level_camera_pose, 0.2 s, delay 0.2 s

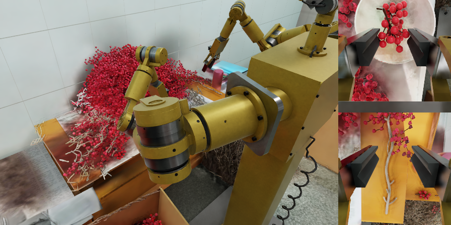R 236 636 1313, -25 93 29, 71 -3 71, 45. L -11 696 923, 24 94 25, 70 1 -71, 38. Camera 767, 0 60 80, 100 0 0
R559659578475593529571497571045 L497674481524594525570501429038

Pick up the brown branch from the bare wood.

R559659578475593529571497571046 L498669482524594525570501429053
